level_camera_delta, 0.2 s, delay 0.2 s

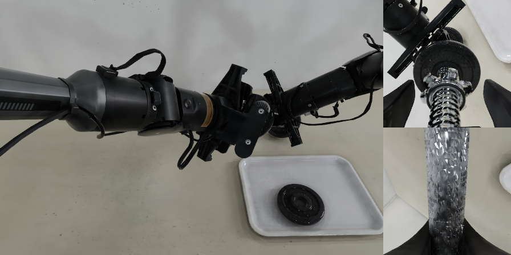R 129 371 443, -78 61 16, 27 55 -79, 22. L 86 308 377, 60 55 58, -35 83 -43, 74. Camera 487, -1 66 75, 100 2 0

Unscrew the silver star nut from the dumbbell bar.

R500500500500500500478 L498498503642628642497
